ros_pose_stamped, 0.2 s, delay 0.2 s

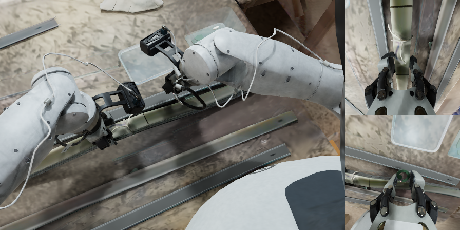R 469 -69 84, 35 12 -93, 32 -95 0, 33. L 405 122 60, 3 -33 -94, -100 -5 -1, 36. Camera 70 195 859, 37 -27 -89, -39 -91 11
right_pose: {position: {x: 0.4688, y: -0.0686, z: 0.0845}, orientation: {x: -0.969, y: -0.157, z: -0.186, w: 0.030}}
right_gripper: {position: 0.0330}
left_pose: {position: {x: 0.4048, y: 0.1222, z: 0.0596}, orientation: {x: 0.715, y: -0.679, z: 0.126, w: 0.111}}
left_gripper: {position: 0.0357}

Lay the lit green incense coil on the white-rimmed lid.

right_pose: {position: {x: 0.5214, y: -0.0666, z: 0.0856}, orientation: {x: -0.969, y: -0.155, z: -0.191, w: 0.035}}
right_gripper: {position: 0.0309}
left_pose: {position: {x: 0.3691, y: 0.1189, z: 0.0549}, orientation: {x: 0.712, y: -0.681, z: 0.124, w: 0.115}}
left_gripper: {position: 0.0274}
